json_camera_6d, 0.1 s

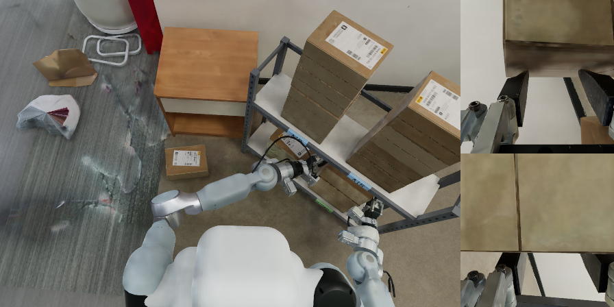R 547 144 1182, 39 -78 49, 13 -48 -87, 47. L 391 18 1225, 92 -23 32, -17 51 84, 47. Camera 1519, 1 -34 -94
{"right": {"position": [0.547, 0.144, 1.182], "rotation": [-0.913, -0.400, 0.085, 0.132, -0.483, -0.866], "gripper": 0.047}, "left": {"position": [0.391, 0.018, 1.225], "rotation": [0.361, 0.828, -0.429, -0.168, 0.511, 0.843], "gripper": 0.047}}

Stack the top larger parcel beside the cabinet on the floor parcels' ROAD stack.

{"right": {"position": [0.547, 0.145, 1.182], "rotation": [-0.918, -0.388, 0.075, 0.134, -0.483, -0.865], "gripper": 0.047}, "left": {"position": [0.390, 0.023, 1.225], "rotation": [0.347, 0.830, -0.437, -0.167, 0.514, 0.842], "gripper": 0.046}}
